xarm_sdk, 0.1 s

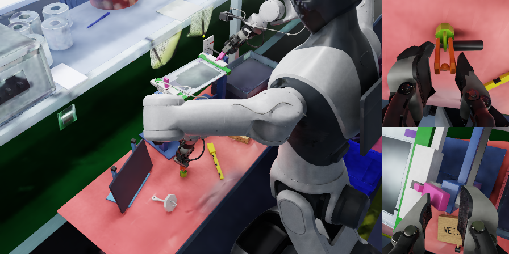R 467 -148 339, 54 41 -74, 24 -91 -33, 27. L 326 255 92, 17 3 -98, 29 -96 2, 21. Camera -311 890 1140, 49 -52 -69, -73 -69 0
right.set_servo_cartesian([467.1, -148.0, 339.0, -155.7, -36.1, 0.0])
right.set_gripper_position(192)
left.set_servo_cartesian([325.8, 254.8, 92.4, 178.8, -9.9, 16.9])
left.set_gripper_position(145)

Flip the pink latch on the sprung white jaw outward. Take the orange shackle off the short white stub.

right.set_servo_cartesian([467.1, -149.4, 337.1, -155.9, -35.8, -0.1])
right.set_gripper_position(180)
left.set_servo_cartesian([326.9, 262.5, 89.5, 179.9, -10.3, 17.2])
left.set_gripper_position(37)
